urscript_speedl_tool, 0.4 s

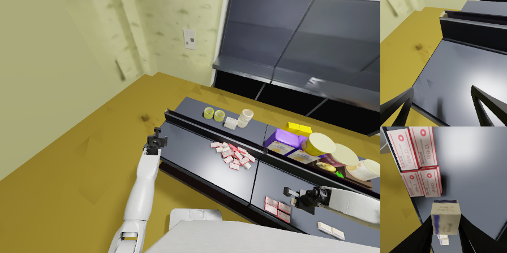R 631 843 43, 10 99 -7, 53 0 85, 36. L -227 778 452, -6 61 79, 99 14 -3, 89. Base. Camera 955, 0 82 58, 100 0 0

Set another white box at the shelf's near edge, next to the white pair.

speedl(in_tool([-0.139, -0.026, 0.023, 0.00, -0.02, -0.05]), a=5) # right
rq_move(162) # right
speedl(in_tool([0.000, 0.000, 0.000, 0.00, 0.00, 0.00]), a=5) # left
rq_move(3) # left
set_base([0.000, 0.000, 0.000])
